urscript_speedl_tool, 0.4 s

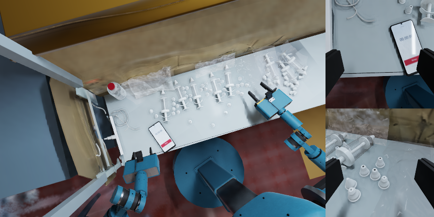R 478 1069 194, -55 38 75, 81 0 59, 72. L -97 978 -119, -6 90 44, 96 -7 27, 72. Camera 1154, 0 100 9, 100 0 0

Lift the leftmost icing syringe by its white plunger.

speedl(in_tool([0.000, 0.000, 0.000, 0.00, 0.00, 0.00]), a=5) # right
rq_move(0) # right
speedl(in_tool([0.078, 0.295, 0.256, -0.04, 0.35, 0.37]), a=5) # left
rq_move(0) # left
